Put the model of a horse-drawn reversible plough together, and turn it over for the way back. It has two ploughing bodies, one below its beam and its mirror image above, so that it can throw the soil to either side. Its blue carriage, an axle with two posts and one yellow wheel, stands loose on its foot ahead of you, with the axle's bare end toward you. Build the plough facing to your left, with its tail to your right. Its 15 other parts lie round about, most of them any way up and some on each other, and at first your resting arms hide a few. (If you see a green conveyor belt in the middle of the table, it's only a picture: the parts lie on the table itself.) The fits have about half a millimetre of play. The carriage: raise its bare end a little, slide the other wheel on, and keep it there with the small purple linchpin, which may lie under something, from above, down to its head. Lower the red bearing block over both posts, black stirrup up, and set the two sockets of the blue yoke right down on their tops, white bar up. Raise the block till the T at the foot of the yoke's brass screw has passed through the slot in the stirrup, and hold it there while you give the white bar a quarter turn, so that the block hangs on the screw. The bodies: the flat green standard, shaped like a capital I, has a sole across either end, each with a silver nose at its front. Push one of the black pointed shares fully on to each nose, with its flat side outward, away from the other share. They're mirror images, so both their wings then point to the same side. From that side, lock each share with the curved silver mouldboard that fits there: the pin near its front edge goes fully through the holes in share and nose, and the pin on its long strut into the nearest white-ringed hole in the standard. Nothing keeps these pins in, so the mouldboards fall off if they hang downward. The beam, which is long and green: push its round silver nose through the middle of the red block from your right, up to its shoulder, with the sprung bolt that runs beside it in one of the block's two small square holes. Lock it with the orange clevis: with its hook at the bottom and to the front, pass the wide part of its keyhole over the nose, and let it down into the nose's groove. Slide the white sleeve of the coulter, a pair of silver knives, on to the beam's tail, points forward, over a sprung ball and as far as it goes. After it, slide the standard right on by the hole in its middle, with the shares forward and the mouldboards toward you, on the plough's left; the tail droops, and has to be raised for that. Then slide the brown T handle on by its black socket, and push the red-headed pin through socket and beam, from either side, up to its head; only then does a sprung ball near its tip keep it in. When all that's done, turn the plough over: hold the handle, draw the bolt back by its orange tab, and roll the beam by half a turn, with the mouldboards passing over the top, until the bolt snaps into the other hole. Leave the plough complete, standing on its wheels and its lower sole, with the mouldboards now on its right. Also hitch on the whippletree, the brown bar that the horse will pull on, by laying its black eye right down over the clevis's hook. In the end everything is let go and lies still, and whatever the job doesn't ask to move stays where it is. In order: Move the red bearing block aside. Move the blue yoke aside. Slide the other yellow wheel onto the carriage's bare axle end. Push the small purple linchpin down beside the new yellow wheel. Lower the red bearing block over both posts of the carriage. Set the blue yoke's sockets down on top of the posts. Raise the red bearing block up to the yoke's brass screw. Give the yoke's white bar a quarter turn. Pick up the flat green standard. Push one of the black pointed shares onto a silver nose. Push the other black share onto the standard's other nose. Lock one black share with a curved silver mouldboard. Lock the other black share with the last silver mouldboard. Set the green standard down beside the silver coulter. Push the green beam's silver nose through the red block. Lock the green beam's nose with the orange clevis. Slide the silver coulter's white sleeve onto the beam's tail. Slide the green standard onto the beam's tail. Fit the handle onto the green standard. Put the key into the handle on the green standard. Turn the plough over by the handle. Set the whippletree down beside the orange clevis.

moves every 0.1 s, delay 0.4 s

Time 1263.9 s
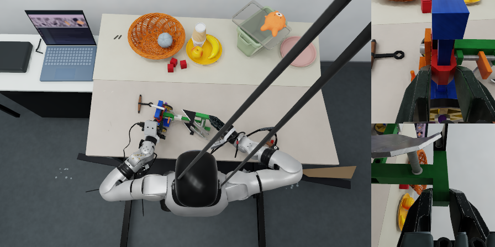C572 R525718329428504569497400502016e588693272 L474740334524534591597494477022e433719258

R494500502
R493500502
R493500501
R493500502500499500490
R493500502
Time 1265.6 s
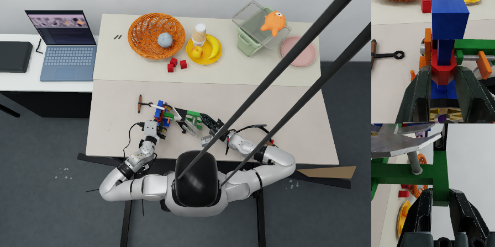C572 R516719331428504569498400503016e586699279 L474740334524534591597494477022e433719258

R500500500500500500490 L502500499
R500500500 L503500499
L503500499
L502500499
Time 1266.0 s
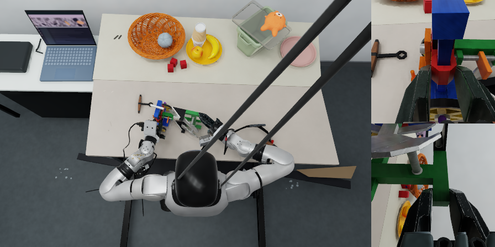C572 R514719332428504570497400503016e586700280 L473740334522534591597494478022e433719258

L502500499
R500500500501500500516 L502500499
R500500500500500500516 L502500499
R500501500500500500513
R500503500 L494500502501497501490
R501502500 L494500502501497501490
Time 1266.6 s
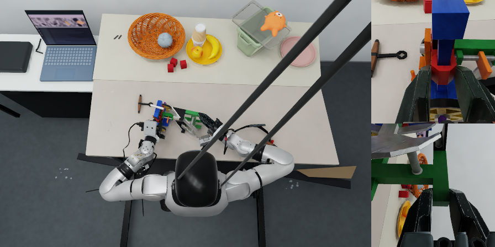C572 R514719332428504570497400503017e586700280 L473740334523534591597494478022e433719258

R500502499 L496500502
L497500502
R502501498 L498500501
R504501496
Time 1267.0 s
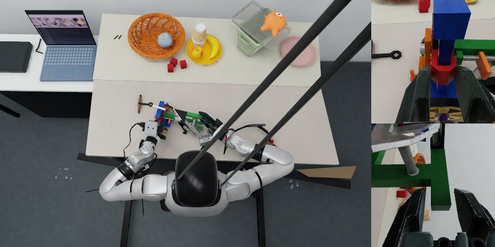C572 R514718332428503570498400502031e586700280 L474740333525534590597493475022e433719258

R511501489
R517500481
R521499477
R519498475
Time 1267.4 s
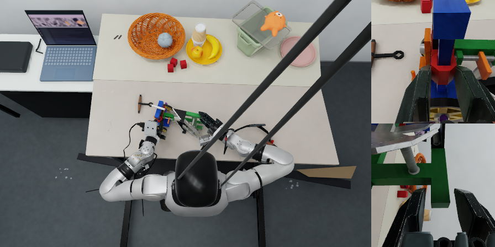C572 R515718332429504570497400502031e586699279 L474740334524534591597494477022e433719257

R511499483
R503500490
R498500496
R500502497
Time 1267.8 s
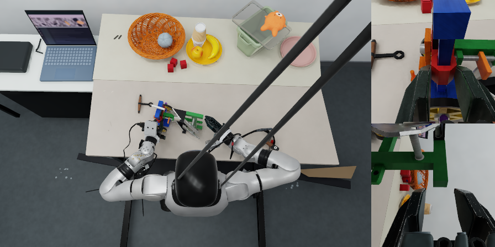C572 R521718328430504571496400502031e588695274 L474740334524534591597494477022e433719257

R500502498
R501502499
R501502499
hold
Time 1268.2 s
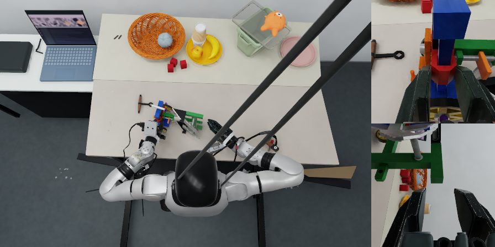C572 R523717324428503570497400501031e589692270 L474740334524534591597494477022e433719257

hold
hold
hold
R515508499489510498540
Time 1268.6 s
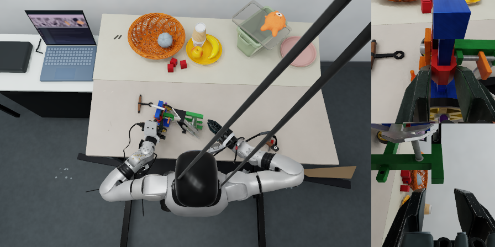C572 R523718324428503570498400502031e589691270 L474740334524534591597494477022e433719257

R531516498477520496540
R542522497468527496537
R541523496467528498518
R541524495467528498508
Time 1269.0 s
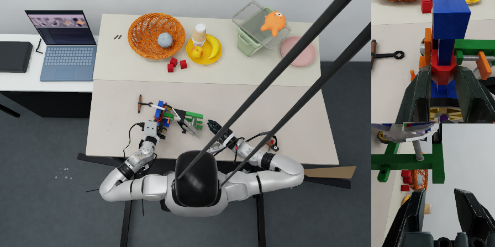C572 R524718323429504570497400503037e589690269 L474740334524534591597494477022e433719257

R541523495467528498500
R543524494467528497500
R543524494467528497500
R545524493466529497500
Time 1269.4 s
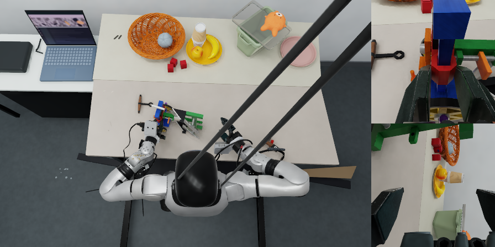C572 R537724323450530581496406533080e587682262 L474740334524534591597494477022e433719257

R546523493466529496500
R547522493467530496500
R547521494468530495500
R549519494468531495500
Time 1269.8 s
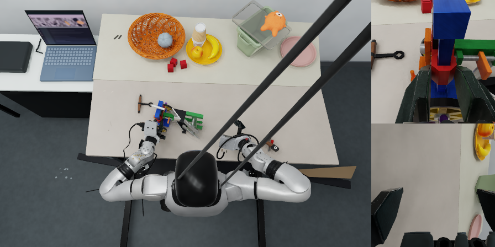C572 R553734321482567572510428569081e586677258 L474740334524534591597494477022e433719257

R550517494468531494500
R552515495469531493500
R551516494469531493500
R552516493469531492500
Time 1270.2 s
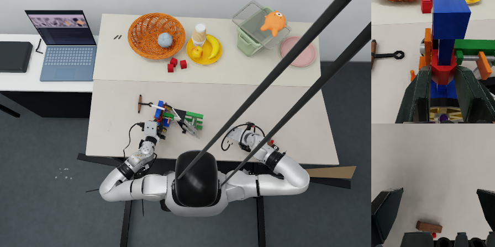C572 R567743317505591540532460586081e587683265 L474740334524534591597494477022e433719257

R551517492469531492500
R537510493479521494500
R522502495491511496500
R509496499499504498500
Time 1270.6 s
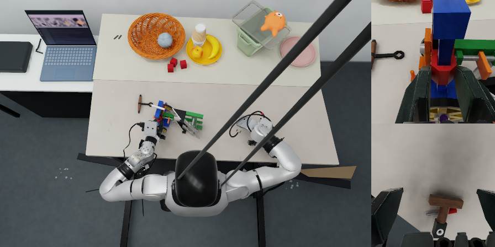C572 R582750316518598499559490581081e586691278 L474740334524534591597494477022e433719257

R501497503
R501497503
R500497503
R500498503
